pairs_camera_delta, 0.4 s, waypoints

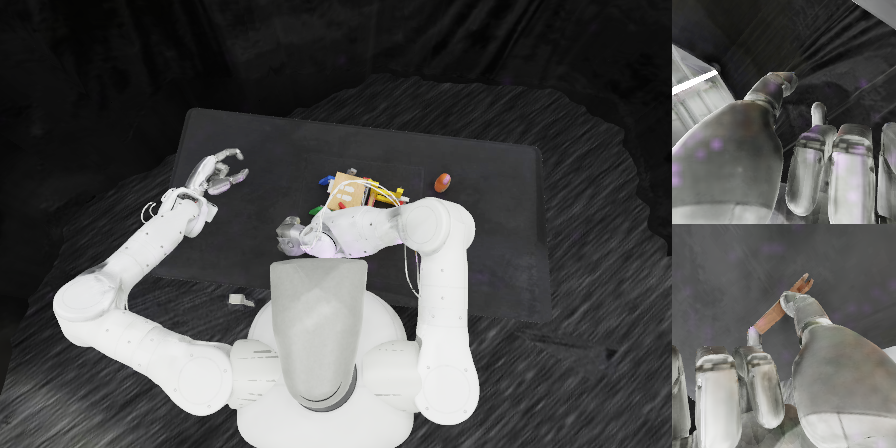R -114 36 1236, -2 -23 97, 100 -6 1, 38, tips -47 -73 200, -46 -121 201, -24 -78 98, -3 -82 92, 18 -87 80. L -258 -162 1153, 85 -22 48, -39 -88 29, 32, tips -46 73 197, -45 112 197, -25 75 101, -5 78 96, 15 80 86. Camera 1288, -1 -30 -96

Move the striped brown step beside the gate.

R: position x=+0 y=+0 z=+0 rotation rx=+0.0 ry=+0.0 rz=+0.0 grip=-38 ring ring_x=+0 ring_y=+0 ring_z=+0 | L: position x=-35 y=-95 z=-78 rotation rx=+4.8 ry=+19.3 rz=-16.6 grip=+2 thumb thumb_x=+0 thumb_y=+1 thumb_z=+0 index index_x=+0 index_y=+0 index_z=+0 little little_x=+0 little_y=+0 little_z=+0
